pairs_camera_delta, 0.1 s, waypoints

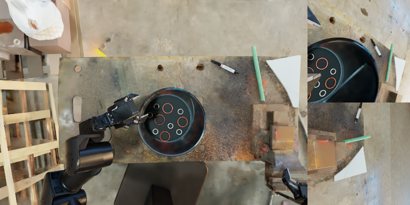R 556 245 871, 6 -81 58, 100 7 -1, 107. L -48 15 825, 64 -27 72, 41 91 -3, 67. Camera 1100, 2 0 -100

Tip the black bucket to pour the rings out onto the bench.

L: position x=+90 y=-52 z=+4 rotation rx=-2.0 ry=-5.2 rz=+14.7 grip=-1
